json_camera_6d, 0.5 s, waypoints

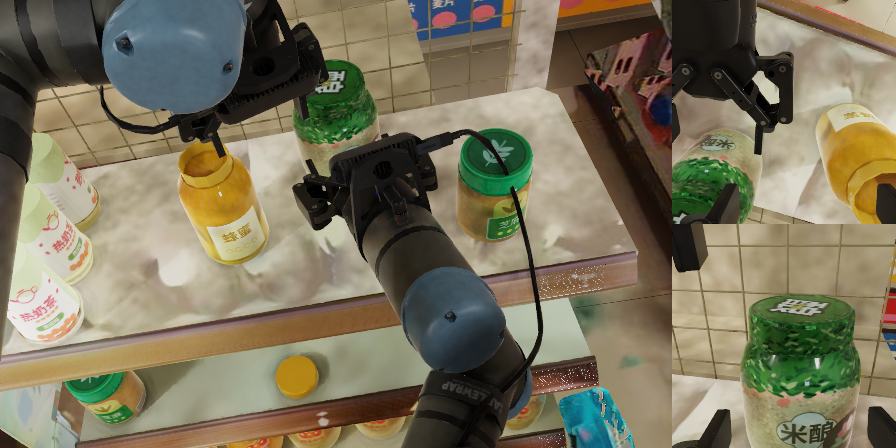R 13 -82 762, -26 -55 79, 94 -33 9, 88. L -76 -94 666, 8 48 88, -89 43 -16, 88. Camera 908, -13 -60 -79
{"right": {"position": [0.013, -0.082, 0.762], "rotation": [-0.210, -0.767, -0.606, 0.942, -0.326, 0.086], "gripper": 0.088}, "left": {"position": [-0.076, -0.094, 0.666], "rotation": [0.451, 0.767, -0.457, -0.889, 0.429, -0.157], "gripper": 0.088}}

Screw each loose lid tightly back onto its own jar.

{"right": {"position": [-0.006, -0.054, 0.733], "rotation": [-0.259, -0.770, -0.584, 0.888, -0.428, 0.170], "gripper": 0.088}, "left": {"position": [-0.125, 0.035, 0.628], "rotation": [0.432, 0.828, -0.358, -0.901, 0.411, -0.137], "gripper": 0.088}}
